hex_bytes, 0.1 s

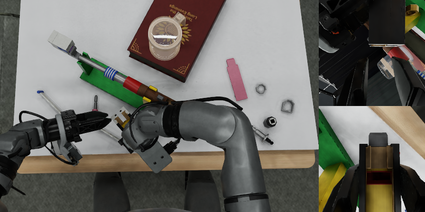R -48 862 83, -2 100 5, -75 2 -66, 40. L -123 804 121, 92 29 26, -38 79 48, 28. Camera 952, 0 98 18, 100 0 0

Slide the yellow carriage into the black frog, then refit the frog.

8038087EE7EF80481CFFF7FF7FD770800800800ABB
